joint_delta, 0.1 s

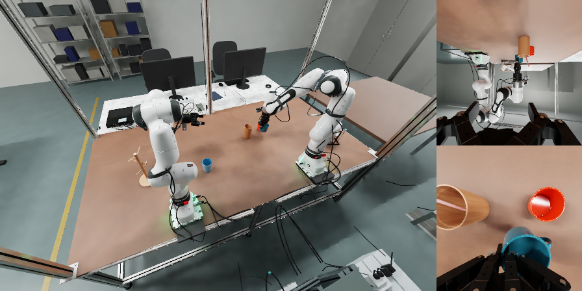R joints 11 2 13 -145 9 149 5, 424 -325 123, 1 8 -100, 22 -97 -8, 8. L joints -7 9 1 -127 -78 94 -44, 463 212 325, -19 -96 -20, 98 -20 0, 89. Camera -558 478 1093, 66 -25 -71, -35 -94 0

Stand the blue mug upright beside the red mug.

R493510489477451516499493 L500500500500500500500501
